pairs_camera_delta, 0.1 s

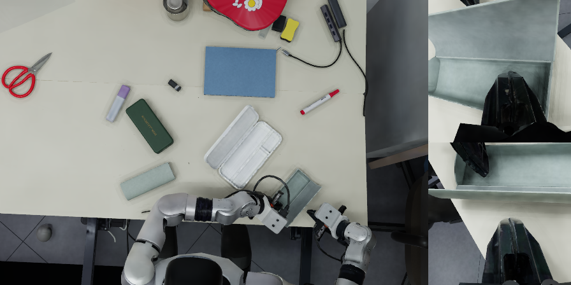R 273 200 1318, -63 -26 74, 57 -79 21, 0. L 190 182 1338, 67 15 73, -53 78 33, 0. Camera 1372, 0 -10 -100

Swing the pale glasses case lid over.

R: position x=-3 y=-3 z=-1 rotation rx=+0.5 ry=-0.1 rz=+0.0 | L: position x=+0 y=+0 z=+2 rotation rx=-0.1 ry=+0.1 rz=+0.0
